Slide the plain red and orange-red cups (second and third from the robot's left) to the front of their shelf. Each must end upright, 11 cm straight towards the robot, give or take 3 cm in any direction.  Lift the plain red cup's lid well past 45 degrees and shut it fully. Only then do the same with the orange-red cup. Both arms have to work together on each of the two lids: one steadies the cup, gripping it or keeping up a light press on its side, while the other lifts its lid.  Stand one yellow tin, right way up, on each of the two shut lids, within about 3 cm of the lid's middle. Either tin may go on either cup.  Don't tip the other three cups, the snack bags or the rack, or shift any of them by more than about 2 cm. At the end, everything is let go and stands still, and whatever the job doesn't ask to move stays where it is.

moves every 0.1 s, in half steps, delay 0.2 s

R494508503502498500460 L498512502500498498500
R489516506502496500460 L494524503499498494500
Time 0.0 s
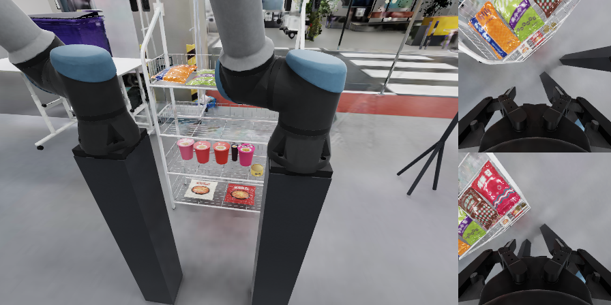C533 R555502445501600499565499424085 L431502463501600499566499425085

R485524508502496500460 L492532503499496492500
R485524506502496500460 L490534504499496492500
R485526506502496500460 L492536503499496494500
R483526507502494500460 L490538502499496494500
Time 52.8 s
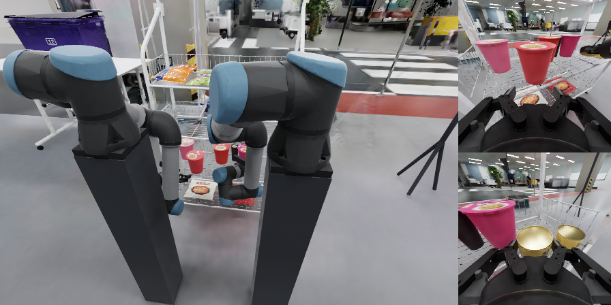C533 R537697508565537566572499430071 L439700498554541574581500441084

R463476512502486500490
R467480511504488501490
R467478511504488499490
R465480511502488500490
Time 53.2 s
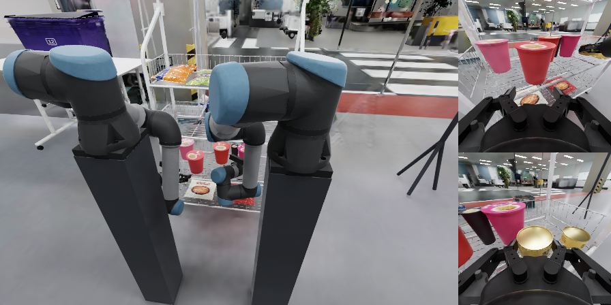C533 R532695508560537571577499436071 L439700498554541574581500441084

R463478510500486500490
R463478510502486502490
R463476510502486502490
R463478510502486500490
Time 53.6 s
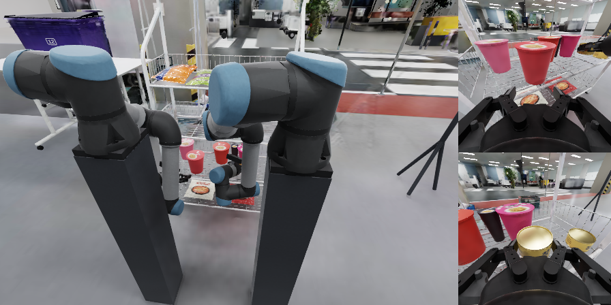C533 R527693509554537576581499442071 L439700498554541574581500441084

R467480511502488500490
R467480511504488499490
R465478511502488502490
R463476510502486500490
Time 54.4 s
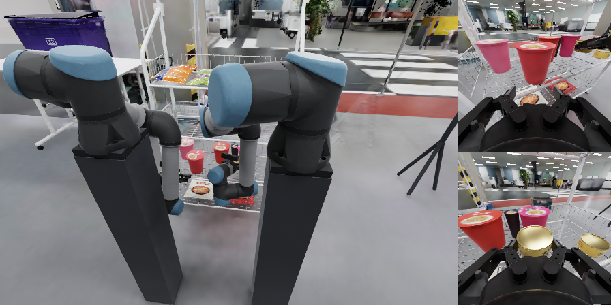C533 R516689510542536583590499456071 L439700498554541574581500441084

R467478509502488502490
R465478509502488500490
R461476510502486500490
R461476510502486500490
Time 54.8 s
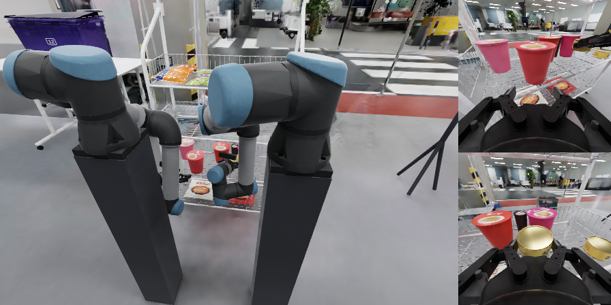C533 R511687510535537586593500462071 L439700498554541574581500441084

R463476510502486502490
R461476510502486502490
R467478509502488502490
R467478509502488500490
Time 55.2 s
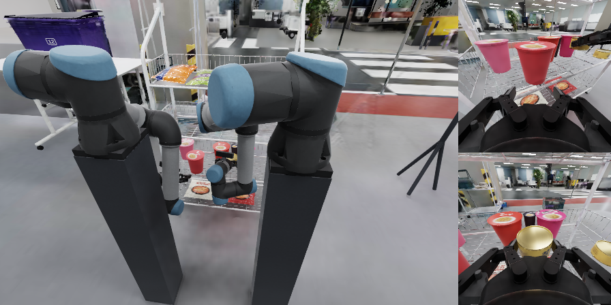C533 R505685511528537589595500470071 L439700498554541574581500441084

R467478509504488499490
R461476510504486499490
R461476510502486502490
R461476510502486502490
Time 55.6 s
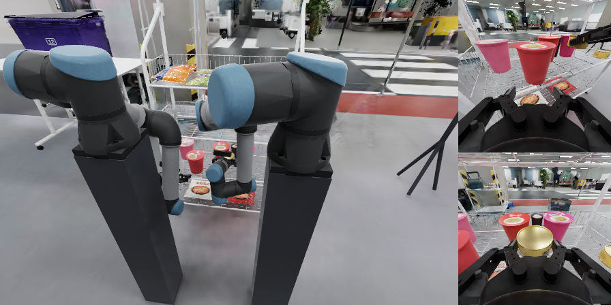C533 R500683511521537591597499477071 L439700498554541574581500441084

R463476508502486502490
R467478507502488500490
R467478507502488500490
R465476509502488500490
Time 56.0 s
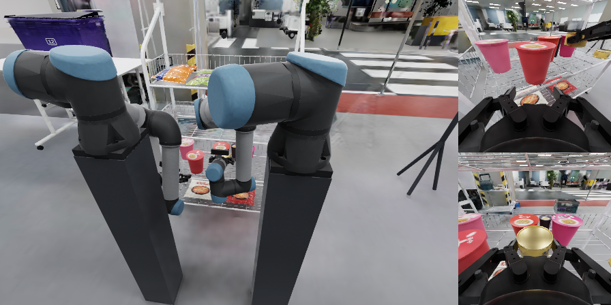C533 R494681512514537592599500485071 L439700498554541574581500441084

R461476510502486502490
R461476510502486502490
R461476508502486500490
R463474508502486500490
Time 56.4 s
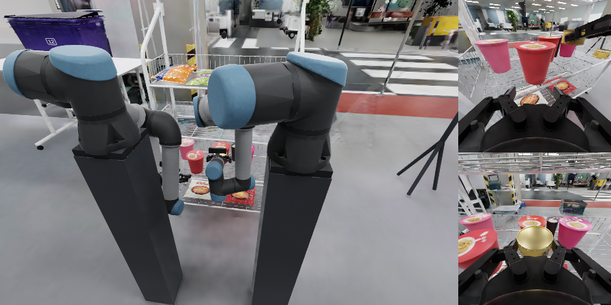C533 R489678512507537593600500493071 L439700498554541574581500441084

R467476507502490500490
R467478507502490502490
R465480507502492502490
R461480510502490502490
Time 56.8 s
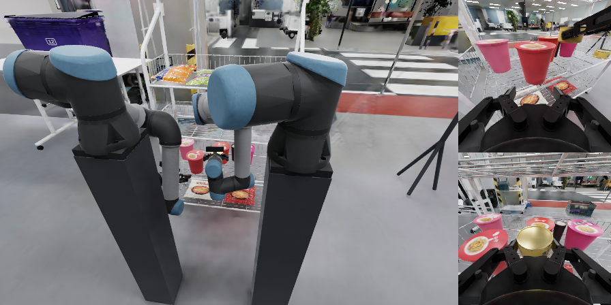C533 R484676512500537593600500500071 L439700498554541574581500441084

R461480510502492500490
R461480510502490500490
R461480510502490500490
R467482509502492502490
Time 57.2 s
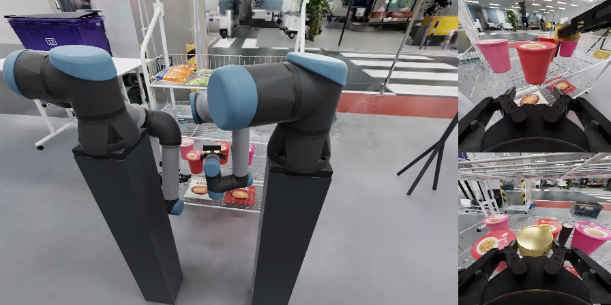C533 R478675513495537593600500505071 L439700498554541574581500441084

R465484509
R463486510
R459486510
R459486510
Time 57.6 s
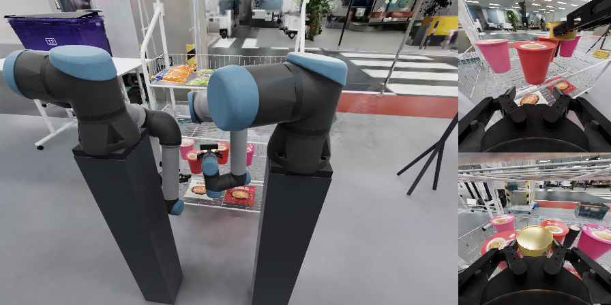C533 R473674513492537593600500509071 L439700498554541574581500441084

R459486512
R459486512
R465486511
R467488509
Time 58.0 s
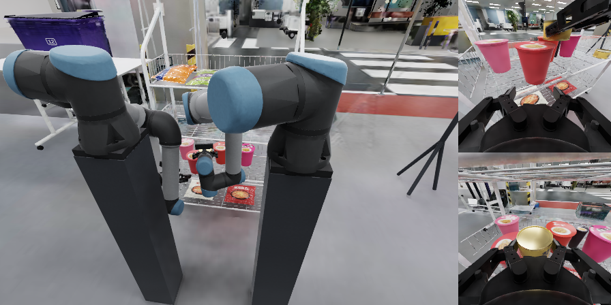C533 R467674514492537593600500509071 L439700498554541574581500441084

R467488511
R467488509
R469490507
R473492506
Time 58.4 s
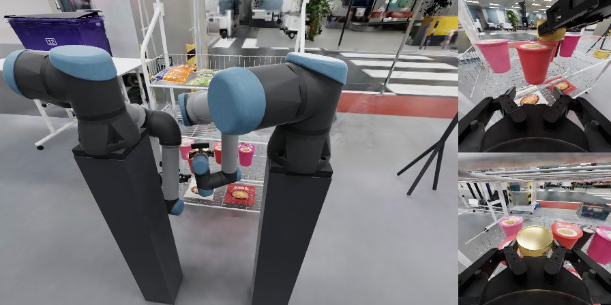C533 R462673515492537593600500509071 L439700498554541574581500441084

R475492508
R477494506
R478494503
R480496503
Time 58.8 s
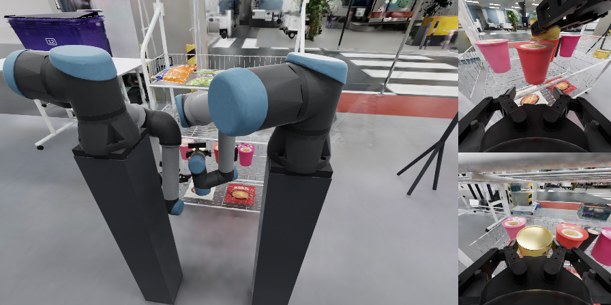C533 R458673516492536593600500509071 L439700498554541574581500441084

R484496500
R486498500
R488502500
R488504502
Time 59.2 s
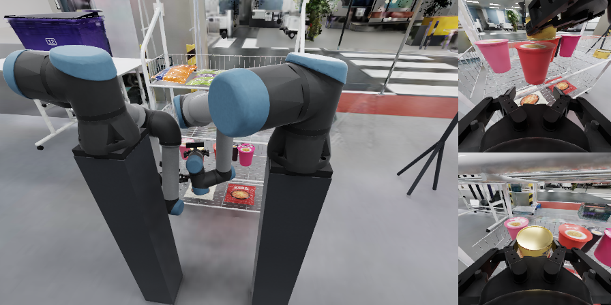C533 R456673517491536593600500509071 L439700498554541574581500441084

R490504500
R490504498
R491502497
R492502499
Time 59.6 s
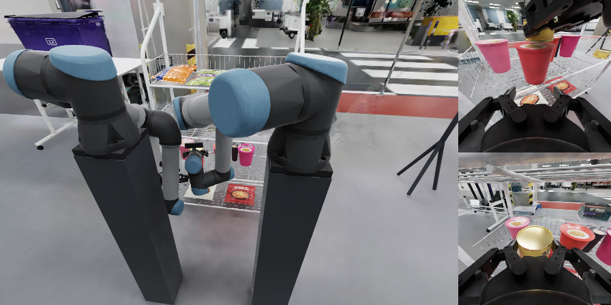C533 R454673517491536593600500509071 L439700498554541574581500441084

R492502499
R491504497
R491504497
R491502497
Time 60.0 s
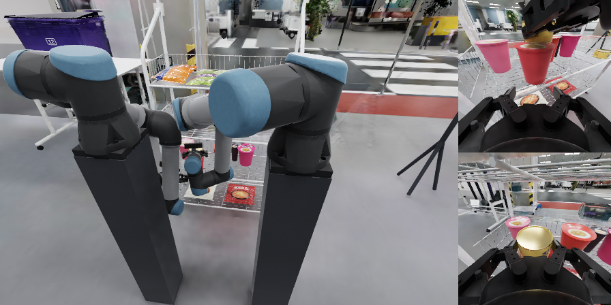C533 R454674517491536593600500509071 L439700498554541574581500441084

R492502499
R491502497
R494504499
R491502497
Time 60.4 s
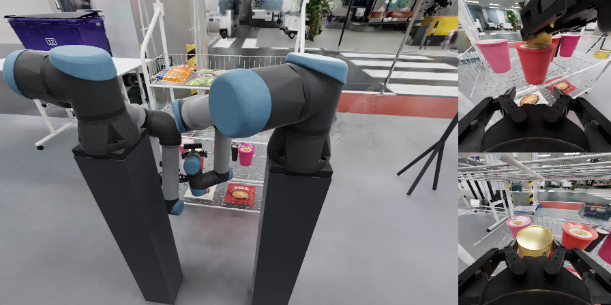C533 R453675517491536593600500509071 L439700498554541574581500441084

R492502499
R493502497
R496502499
R495500497
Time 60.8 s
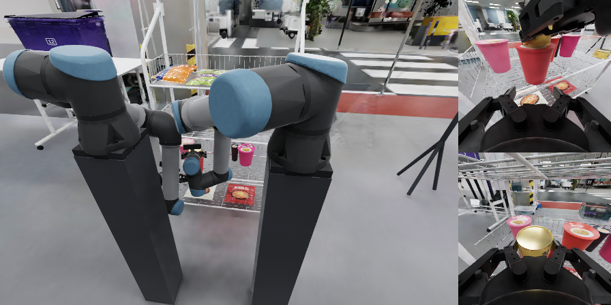C533 R452675517491536593600500509071 L439700498554541574581500441084

R496498499
R496498499
R496498499
hold
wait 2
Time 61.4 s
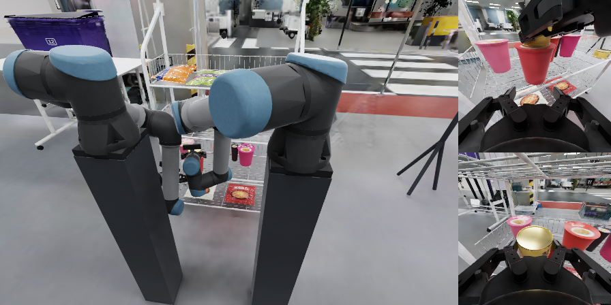C533 R452676517491536593600500509071 L439700498554541574581500441084

hold
R500498500500498500514
R500498500500498500514
R500498500500500500514
R501498504500500500511
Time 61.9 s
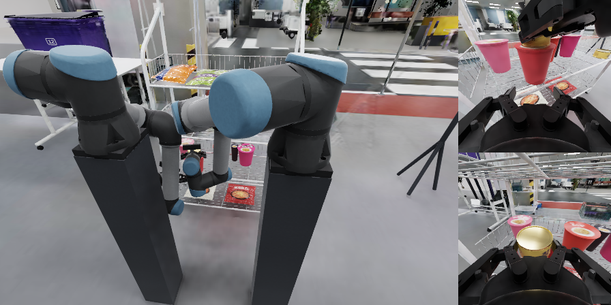C533 R452676516491536593600500510073 L439700498554541574581500441084

hold
hold
hold
hold
